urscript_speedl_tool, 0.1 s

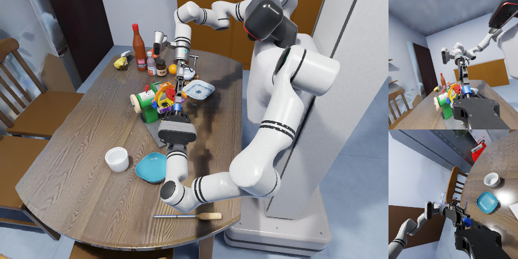R -62 517 657, -8 57 -82, -21 79 57, 34. L -65 538 621, -5 2 100, 97 22 5, 27. Camera 807, -1 71 70, 100 1 0

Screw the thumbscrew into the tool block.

speedl(in_tool([-0.003, -0.002, 0.025, 0.00, 0.00, 0.00]), a=5) # right
rq_move(121) # right
speedl(in_tool([0.000, 0.000, 0.000, 0.00, 0.00, 0.00]), a=5) # left
rq_move(255) # left
